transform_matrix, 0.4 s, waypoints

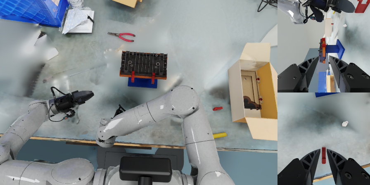R 241 126 53, 30 -8 -95, -25 -97 0, 20. L 365 268 161, 40 -92 0, 0 0 -100, 40. Camera 99 18 1038, 31 2 -95, 5 -100 0
right matrix: 0.922 -0.245 0.300 0.241 -0.233 -0.969 -0.076 0.126 0.310 0.000 -0.951 0.053; gripper: 0.020
left matrix: -0.916 -0.003 0.401 0.365 -0.401 -0.005 -0.916 0.268 0.005 -1.000 0.003 0.161; gripper: 0.040

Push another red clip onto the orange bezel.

right matrix: 0.921 -0.245 0.301 0.248 -0.232 -0.970 -0.078 0.124 0.311 0.002 -0.950 0.029
left matrix: -0.916 -0.003 0.401 0.365 -0.401 -0.006 -0.916 0.268 0.005 -1.000 0.004 0.162
